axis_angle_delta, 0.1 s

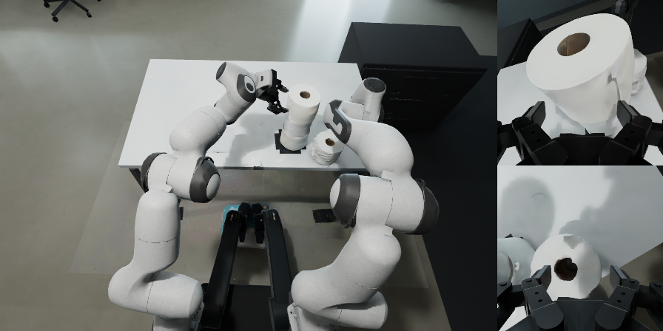R 662 -391 188, 22 -4 -98, -50 -87 -7, 70. L 755 -137 265, 19 -79 -58, -95 0 -31, 85. Camera -109 13 1096, 54 0 -84, 3 -100 2

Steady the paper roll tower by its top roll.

right position: -1.8 0.0 -0.8; rotation: -0.40 -0.14 0.90 6.1; gripper: 7.0
left position: -0.1 0.1 0.1; rotation: 0.91 0.40 -0.06 0.2
